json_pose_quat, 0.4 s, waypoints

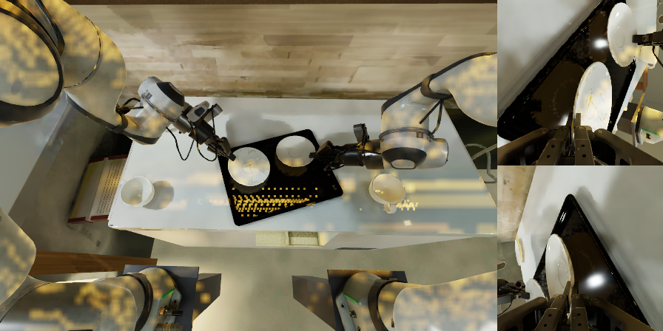R 454 -207 44, 30 73 -61, -25 -56 -79, 4. L 440 96 53, -35 -70 -62, -26 -57 78, 5. Camera 84 19 709, 44 2 -90, 2 -100 -1
{"right": {"position": [0.454, -0.207, 0.044], "rotation": [0.434, -0.879, 0.182, -0.078], "gripper": 0.004}, "left": {"position": [0.440, 0.096, 0.053], "rotation": [0.422, 0.879, -0.197, -0.106], "gripper": 0.005}}

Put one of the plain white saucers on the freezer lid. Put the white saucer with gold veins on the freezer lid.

{"right": {"position": [0.447, -0.211, 0.064], "rotation": [0.468, -0.862, 0.169, -0.091], "gripper": 0.000}, "left": {"position": [0.448, 0.093, 0.066], "rotation": [0.466, 0.855, -0.201, -0.108], "gripper": 0.000}}
